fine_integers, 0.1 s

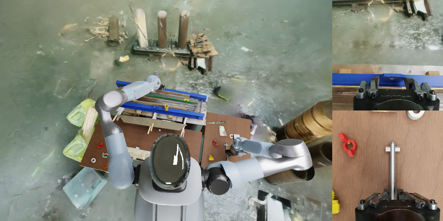R 234 -442 433, 0 0 -100, -4 -100 0, 11. L 713 97 639, 48 -9 -87, -18 -98 1, 52. Camera -101 0 1794, 46 3 -88, 4 -100 -2
23428,-44211,43330,31383,-679,-36,1078,71317,9730,63916,29779,-2692,7797,5200

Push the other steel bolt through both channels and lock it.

23436,-44223,43339,31384,-678,-16,0,70896,9791,63993,29754,-2691,7813,1051
